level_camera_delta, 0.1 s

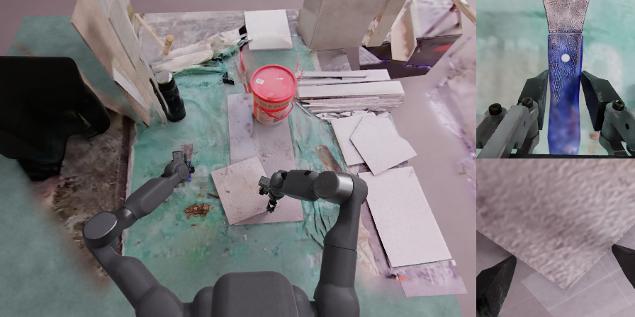R 145 1368 405, -3 100 1, 40 0 92, 88. L -282 1295 561, -5 89 45, 99 0 12, 30. Camera 1383, -2 90 43, 100 2 0

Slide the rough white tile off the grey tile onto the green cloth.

R472499515500500501500 L498499501500500501470
